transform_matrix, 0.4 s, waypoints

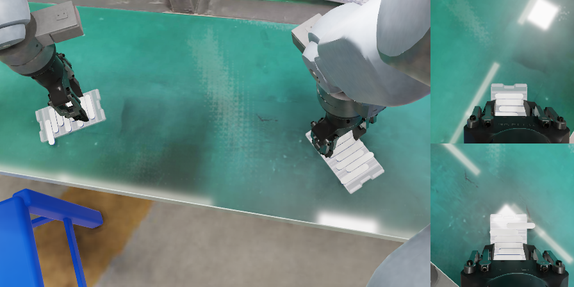R 471 -230 20, -1 0 -100, 58 -82 -1, 48. L 543 212 18, 0 0 -100, -93 -36 0, 48. Camera 153 -201 861, 35 19 -92, 7 -98 -17
right matrix: 0.817 0.577 -0.008 0.471 0.577 -0.817 0.002 -0.230 -0.005 -0.006 -1.000 0.020; gripper: 0.048
left matrix: 0.357 -0.934 -0.001 0.543 -0.934 -0.357 -0.005 0.212 0.004 0.002 -1.000 0.018; gripper: 0.048

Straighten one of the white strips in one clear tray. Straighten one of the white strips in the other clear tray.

right matrix: 0.812 0.583 -0.007 0.471 0.583 -0.812 0.001 -0.230 -0.006 -0.005 -1.000 0.022; gripper: 0.061
left matrix: 0.357 -0.934 0.001 0.543 -0.934 -0.357 -0.002 0.214 0.002 0.000 -1.000 0.021; gripper: 0.044
